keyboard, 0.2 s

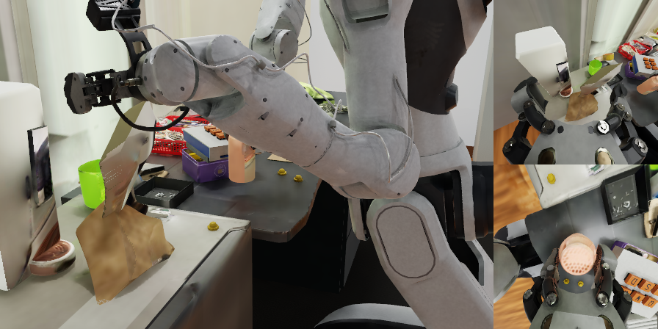R -14 404 1222, -31 87 -38, -77 0 63, 67. L -221 188 843, -67 25 70, 72 1 69, 120. Camera 543, 0 35 94, 100 1 0

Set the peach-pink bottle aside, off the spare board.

R> a3 f15 s4 q1 x11
